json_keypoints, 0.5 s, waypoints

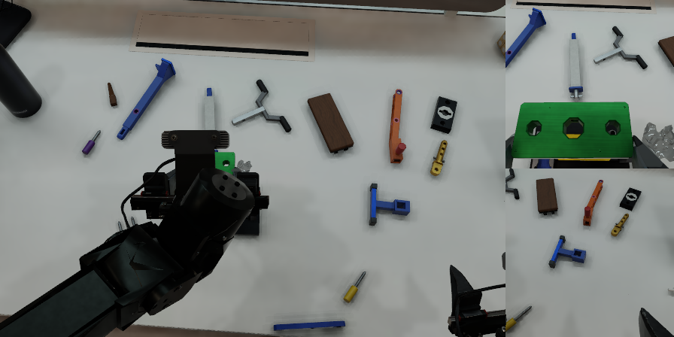R 284 -290 210, 81 13 -57, 16 -99 1, 86. L 401 74 201, 79 3 -61, 4 -100 1, 76. Camera 149 0 765, 42 2 -91, 5 -100 0
{"right": {"points": [187.1, -305.4, 278.2, 275.5, -237.5, 209.1, 292.9, -342.2, 209.9]}, "left": {"points": [306.6, 70.8, 274.4, 403.2, 26.3, 201.0, 399.3, 122.0, 200.4]}}

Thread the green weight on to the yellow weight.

{"right": {"points": [187.9, -305.2, 279.2, 276.0, -236.9, 209.8, 293.6, -342.1, 210.7]}, "left": {"points": [307.5, 70.4, 255.4, 402.0, 44.7, 180.8, 400.7, 99.6, 180.6]}}
